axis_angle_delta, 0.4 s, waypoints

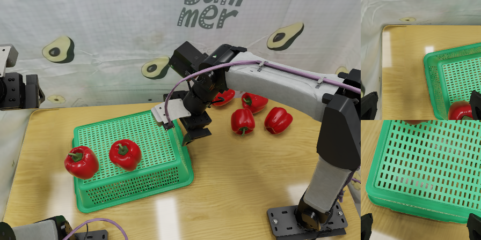R 242 5 157, -11 45 -89, 93 37 7, 89. L 276 345 299, 44 -4 -89, -4 -100 2, 89. Camera -103 38 773, 51 -6 -86, -12 -99 0

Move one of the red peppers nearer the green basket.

right position: 9.2 -8.5 -2.6; rotation: -0.82 -0.57 -0.06 37.1; gripper: 8.9
left position: 0.0 0.0 0.0; gripper: 9.0
